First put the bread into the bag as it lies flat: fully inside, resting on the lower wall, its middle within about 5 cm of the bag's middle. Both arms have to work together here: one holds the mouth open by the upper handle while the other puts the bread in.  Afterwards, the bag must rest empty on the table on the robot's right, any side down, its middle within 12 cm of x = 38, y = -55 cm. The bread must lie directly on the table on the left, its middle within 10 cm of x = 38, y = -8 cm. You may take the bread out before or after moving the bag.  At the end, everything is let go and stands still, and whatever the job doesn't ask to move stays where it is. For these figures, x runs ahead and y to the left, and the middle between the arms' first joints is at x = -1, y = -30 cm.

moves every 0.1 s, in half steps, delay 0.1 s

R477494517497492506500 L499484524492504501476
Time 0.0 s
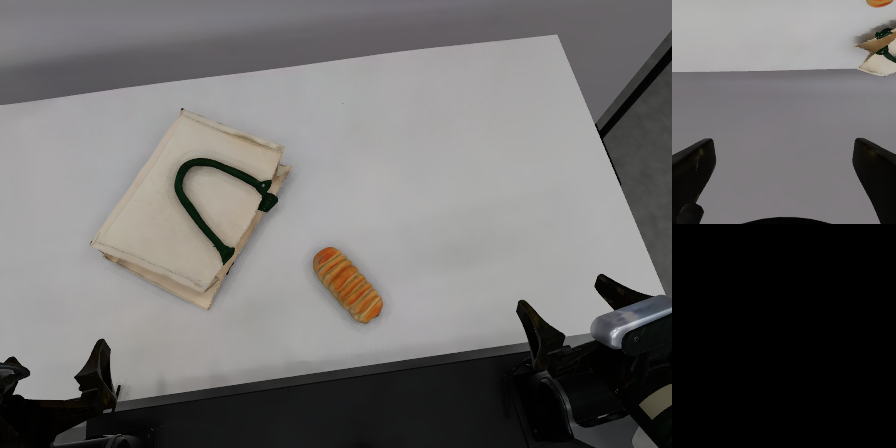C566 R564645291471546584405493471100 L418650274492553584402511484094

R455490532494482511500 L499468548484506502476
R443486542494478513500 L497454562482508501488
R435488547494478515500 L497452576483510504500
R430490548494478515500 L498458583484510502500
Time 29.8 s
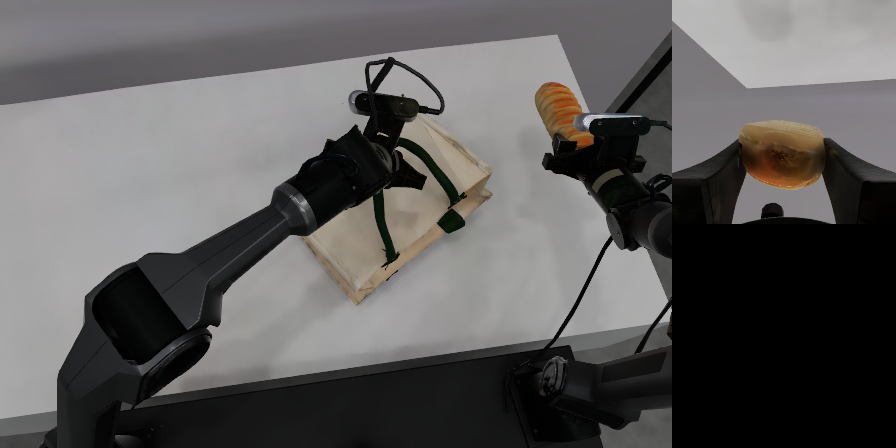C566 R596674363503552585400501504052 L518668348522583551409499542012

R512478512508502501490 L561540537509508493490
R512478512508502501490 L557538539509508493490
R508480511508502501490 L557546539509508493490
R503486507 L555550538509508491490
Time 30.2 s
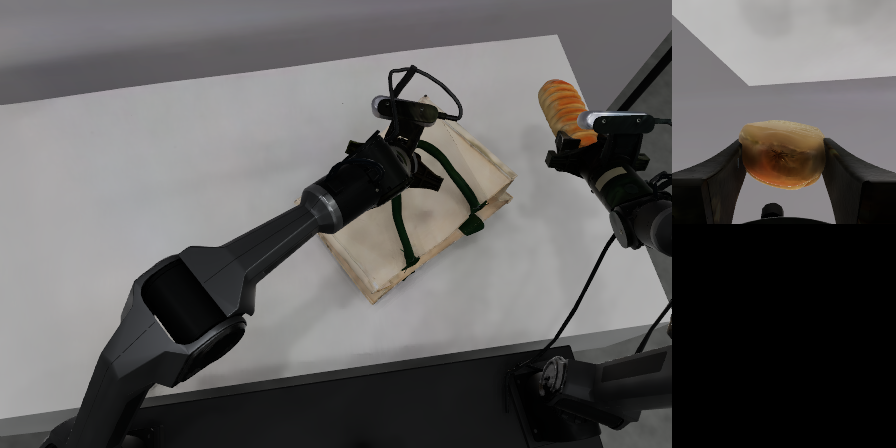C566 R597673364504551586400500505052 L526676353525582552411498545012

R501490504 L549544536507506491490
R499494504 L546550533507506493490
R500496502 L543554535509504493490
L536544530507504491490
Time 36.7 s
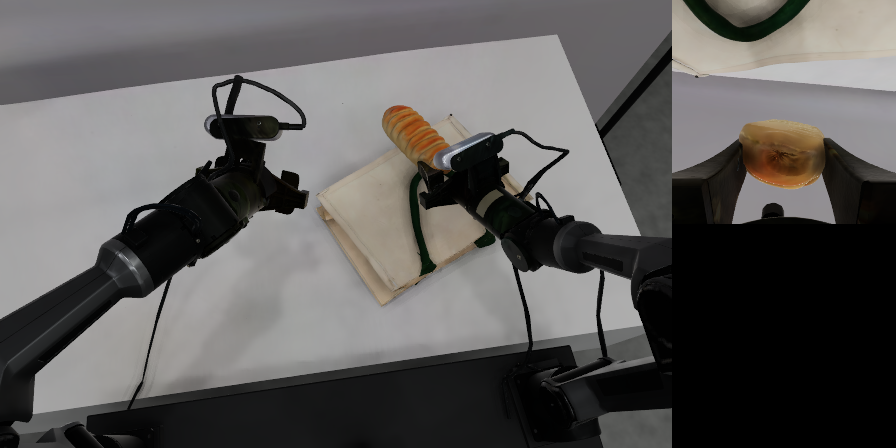C566 R535675354461548578411501455052 L472656336516578561403501525059

R413504487502478500490 L418492468498490502500
R413506487500480500490 L418494468498490502500
R411504487500480500490 L418498466498490502500
R411504487500480500490 L416500465498488502500
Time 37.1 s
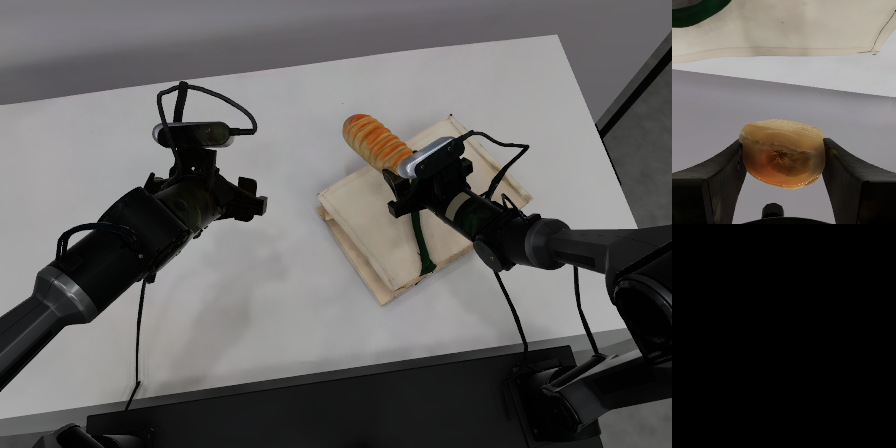C566 R519676352450547573418501443052 L456653330512577562402501518059

R415508486500480498490 L418502466496486501500
R415512486500478498490 L418502466496486501500
R414514483498478498490 L418502466498486502500
R414514483498478498490 L418504466498486502500
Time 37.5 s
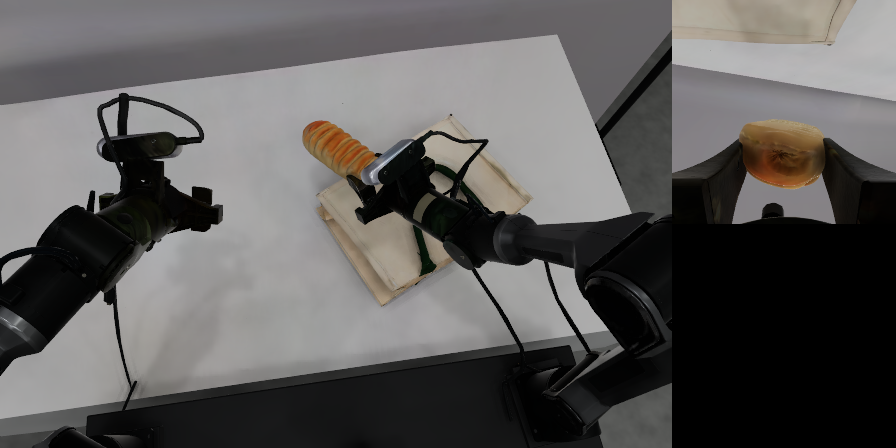C566 R506676351443546568424501435052 L444652326507578563401501511059

R412512481498478498490 L418504466498486500500
R412514481498478498490 L418504466496486499500
R414514481496478497490 L420506466496488499500
R412516479496478497490 L422506466496488501500
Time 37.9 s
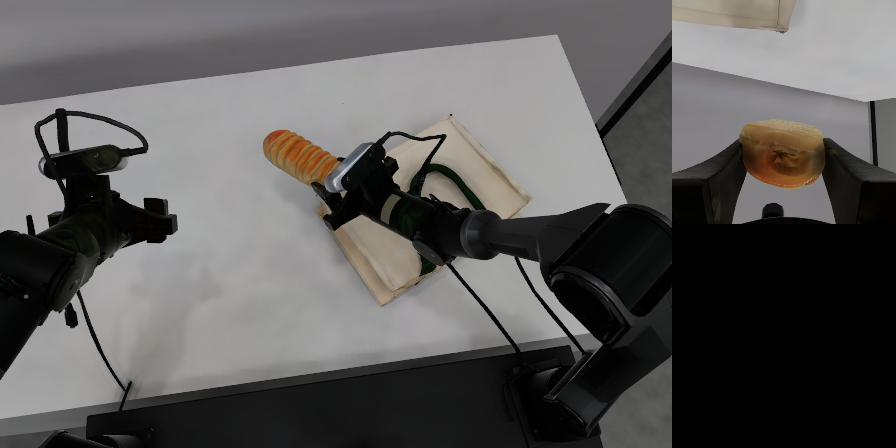C566 R492677348435545561433502426052 L430651321502578563400501502059

R412516479496478497490 L424506465498488502500
R414516479499478496490 L428504467498488500500
R416524482498480498490 L434504470498490500500
R418530482500482498490 L440504471496490499500
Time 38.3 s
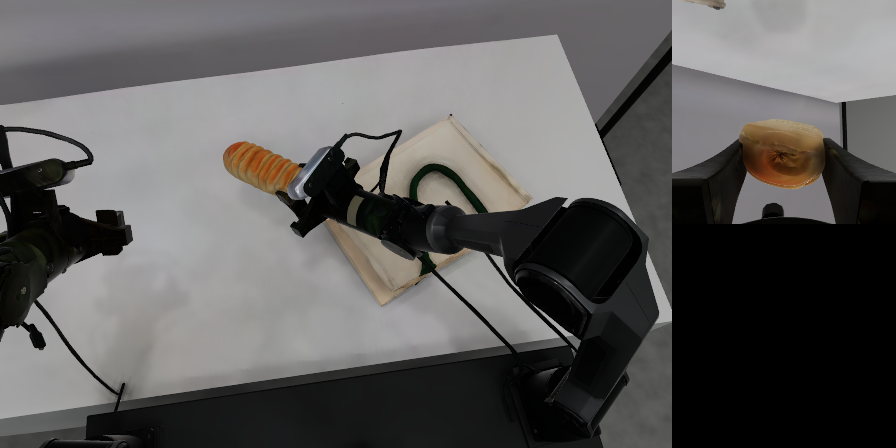C566 R477679346428545553442502419052 L417650316497577563400501494059

R424532483498484498490 L445504474496490499500
R425540485500486500490 L453506477496492499500
R425546487502488500490 L458504480498492500500
R429550490502490500490 L464502481498492500500
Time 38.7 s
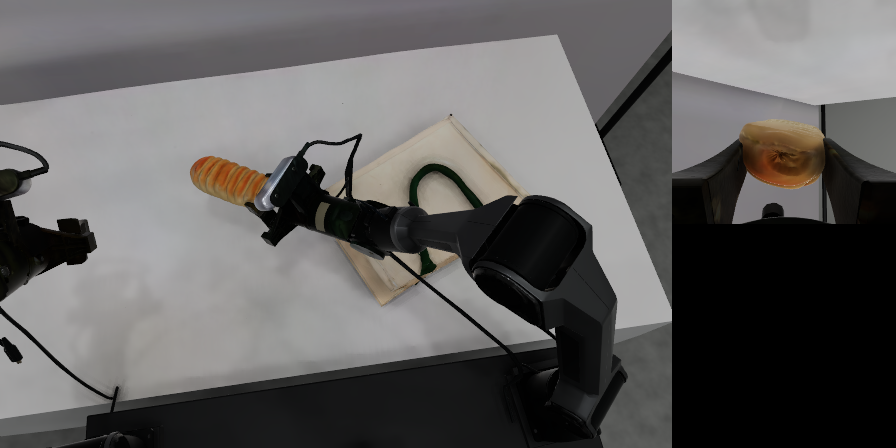C566 R464686344424545547449502414052 L407650313493578562401501488059

R431552490504492503490 L468502483498492498500
R432552492503494505490 L470502483498494498500
R436550493505494507490 L472502486498494498500
R444558494503494505490 L475500488
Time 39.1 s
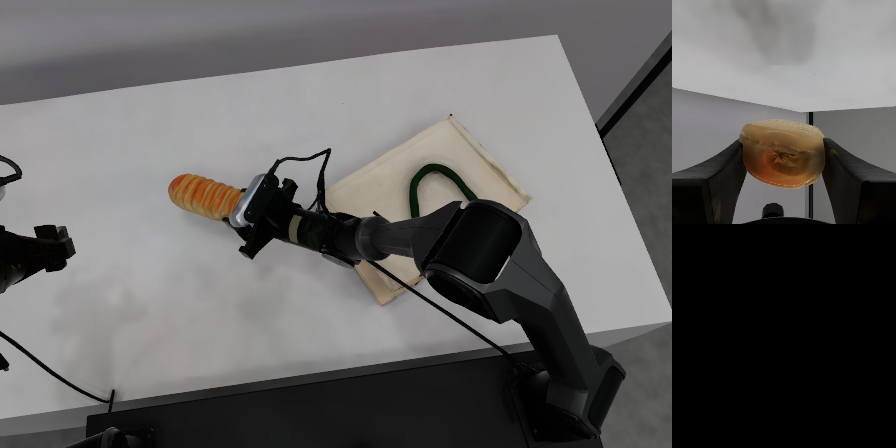C566 R452697342421544543453503412052 L401650310490578561402501483059

R450562495503496505490 L477498491500494498500
R456562496503496505490 L481496493
R472540498 L488496496
R480532497 L496496499
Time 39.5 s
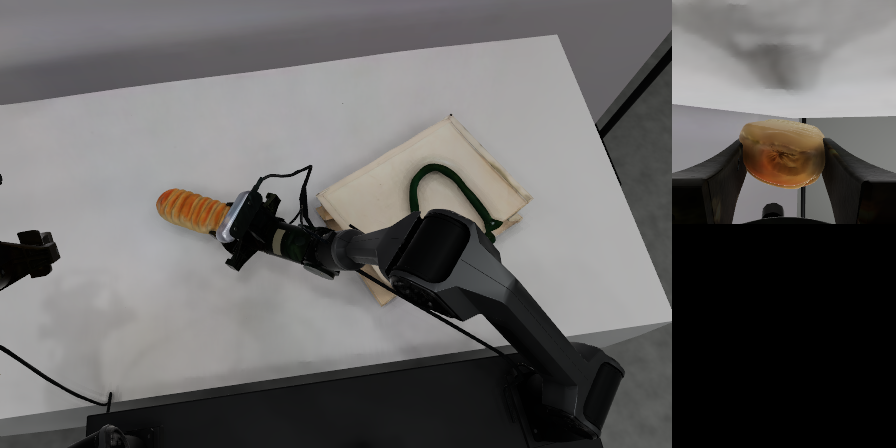C566 R447707341420543542455503411052 L398650308489579561402502480059

R484528500 L500496502
R486528500 L500496502
R488528498 L500496502
R490524497
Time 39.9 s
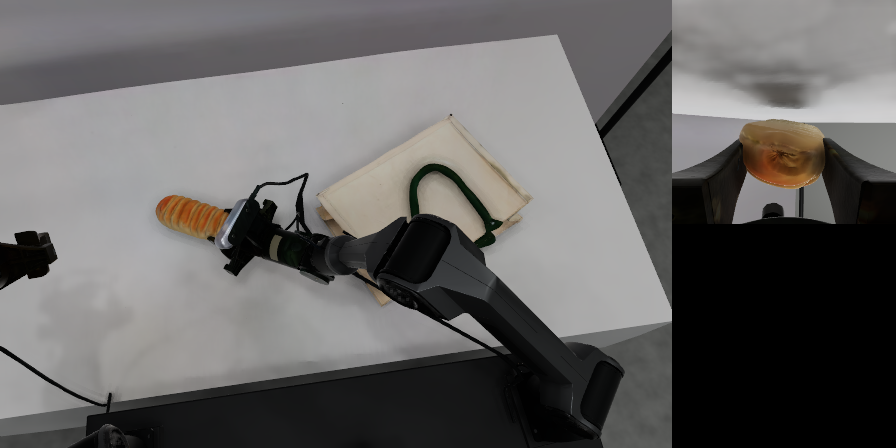C566 R446712341420542542455503411052 L398650308489578561402502481059

R490516497
R490512497
R490512499
R490512499
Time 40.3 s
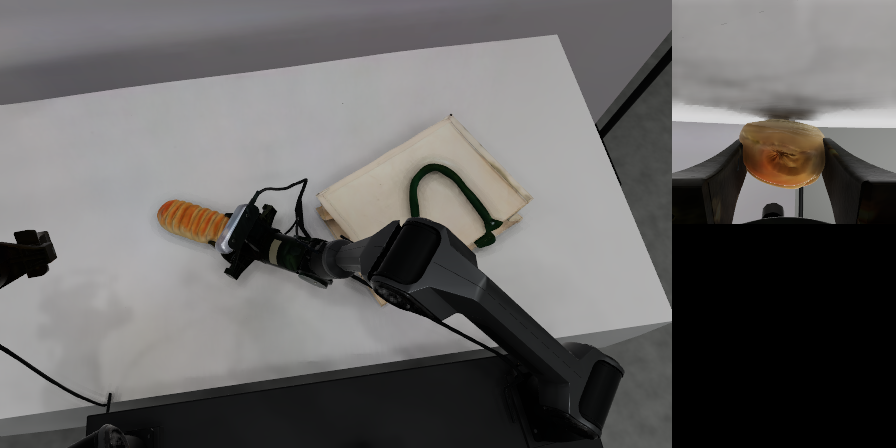C566 R444715341420541543455503411052 L398649309489578561402502481059

R492514497
R495512495500500500540
R497510495500500498540
R499508496500498498536
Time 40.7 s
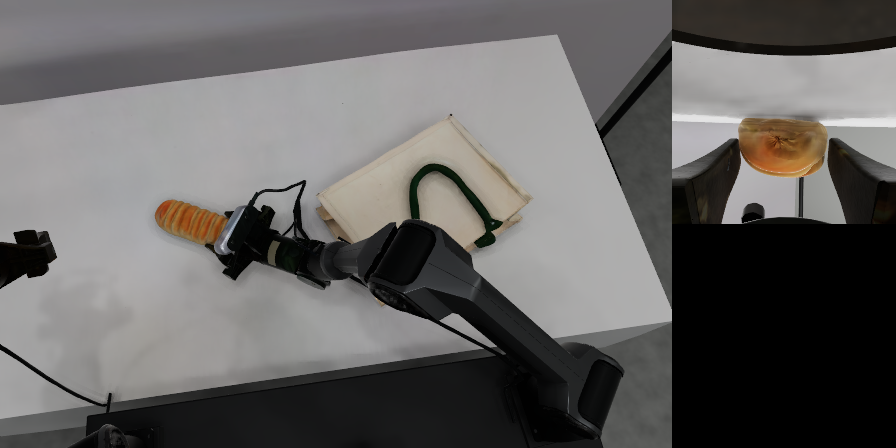C566 R444717341419541543454503411089 L398649309489578561402502481059

R498504498500498500516
R498504498500498500505
R498504498
hold
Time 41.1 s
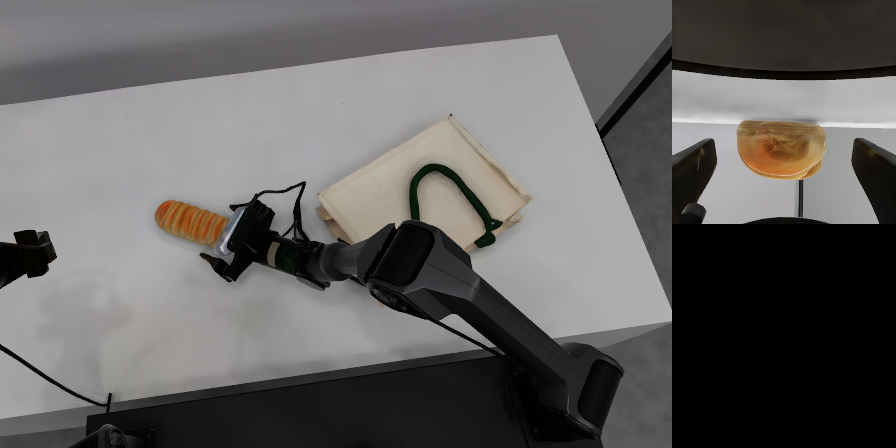C566 R444717341419541543454504411098 L398649309489578561402502481059

hold
hold
hold
hold
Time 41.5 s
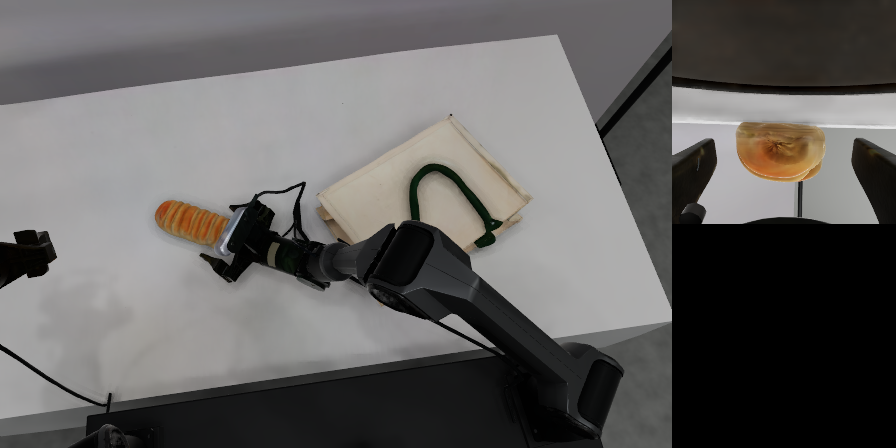C566 R444717341419541543455504411098 L398649309489578561402502481059

hold
hold
R513458496
R524416489
R535384483
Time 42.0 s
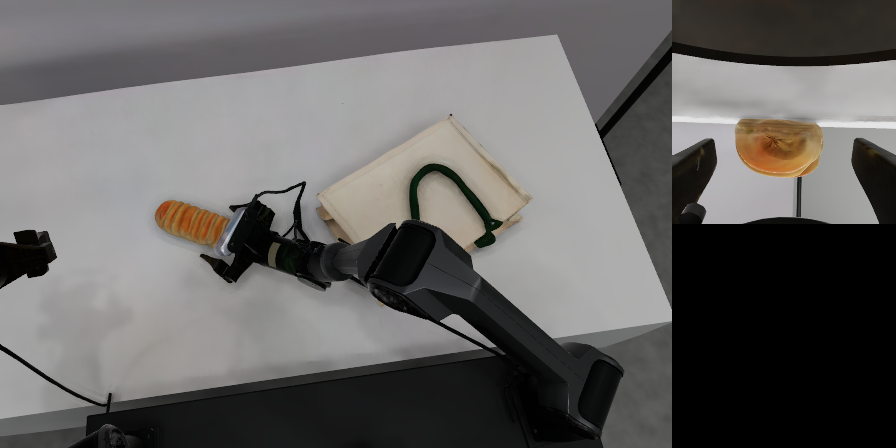C566 R445713340419541542455504411098 L398649309489578561402502481059

R543372484
R551380481
R560390478497502495500
R564394477497502493500
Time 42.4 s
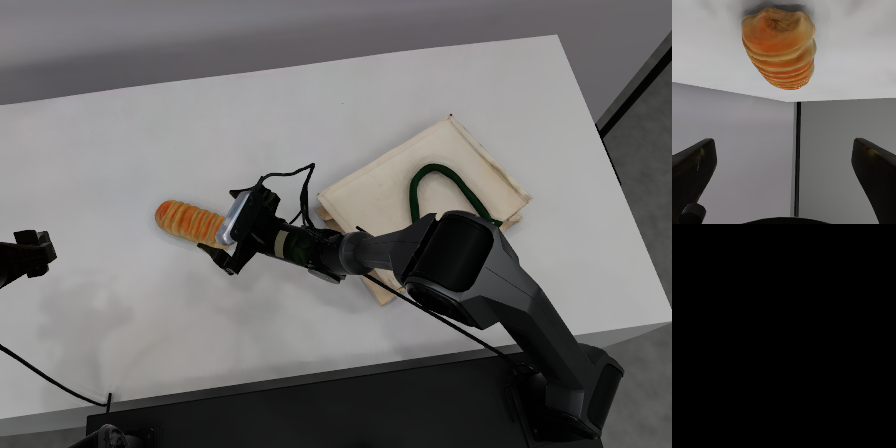C566 R451690336418538542456503410098 L398649309489578561402502481059

R564394475497502493500
R547434485499502496500
R527472494499502496500
R516504500497502493500
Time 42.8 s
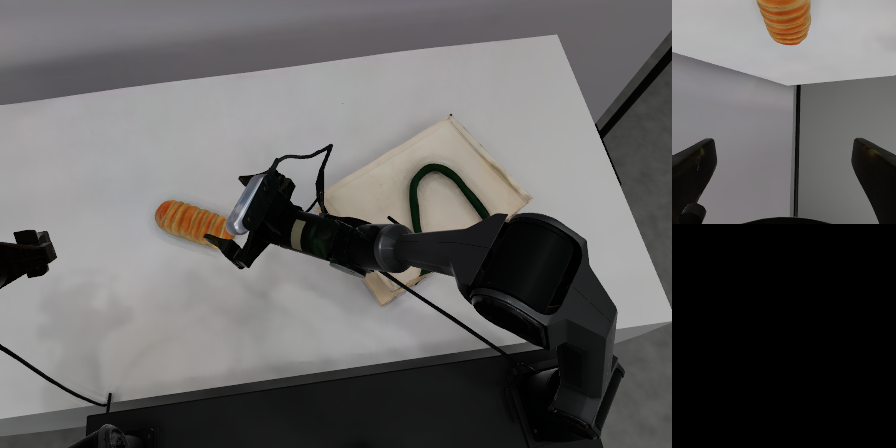C566 R457675333417538542456504410098 L398649309489578561402502481059

R514514502497504493500
R514510502497504493500
R512508502497502495500
R510504501
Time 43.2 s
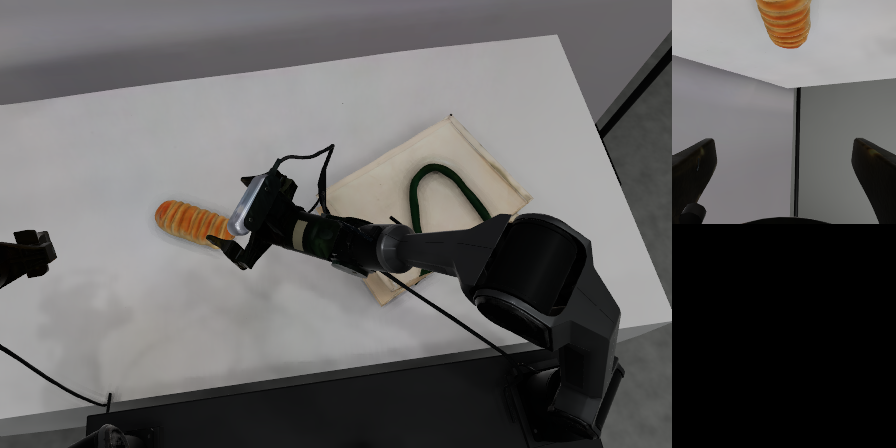C566 R458676333419540542456504410098 L398649309489578561402502481059

R506500503
hold
hold
hold
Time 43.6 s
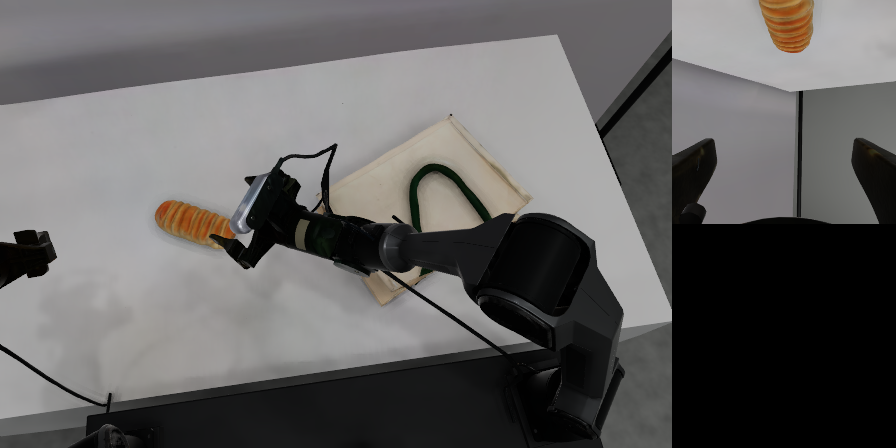C566 R458676333419541542455503411098 L398649309489578561402502481059

hold
hold
hold
hold
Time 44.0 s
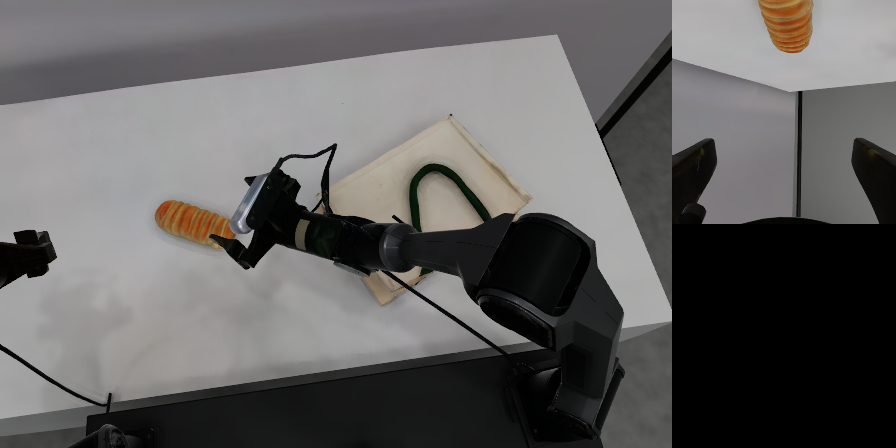C566 R458676333419541542455503411098 L398649309489578561402502481059

hold
hold
hold
hold
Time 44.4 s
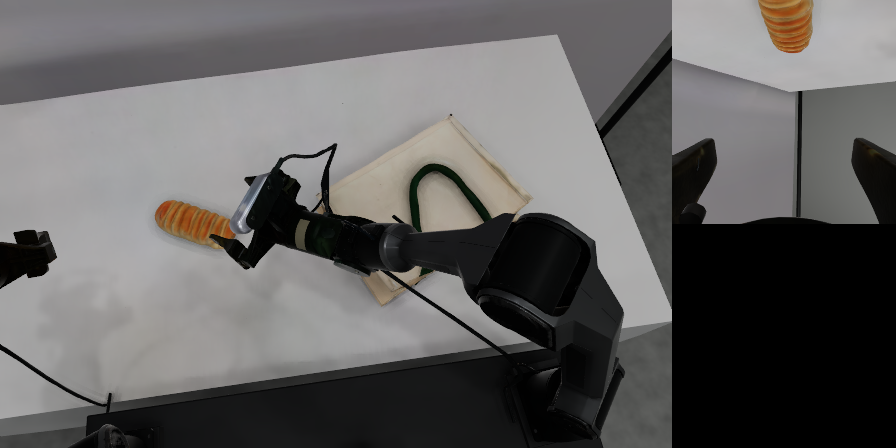C566 R458676333419541542455503411098 L398649309489578561402502481059

hold
hold
hold
hold
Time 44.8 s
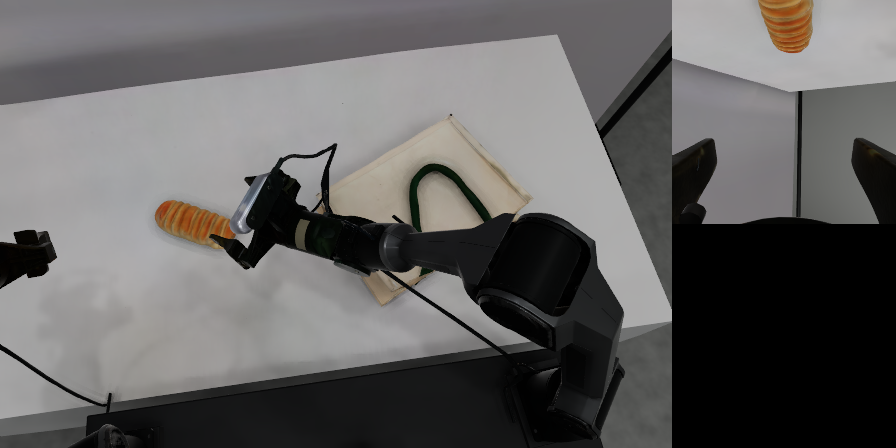C566 R458676333419541542455503411098 L398649309489578561402502481059

done
